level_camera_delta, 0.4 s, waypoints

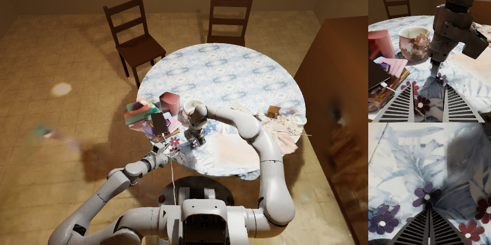R 11 1245 667, -10 98 15, -86 -1 -51, 0. L -91 1121 561, 48 58 66, 81 0 -59, 59. Camera 1264, -2 84 55, 100 3 0

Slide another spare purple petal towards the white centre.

R502497499500499499500 L500500500500500500501
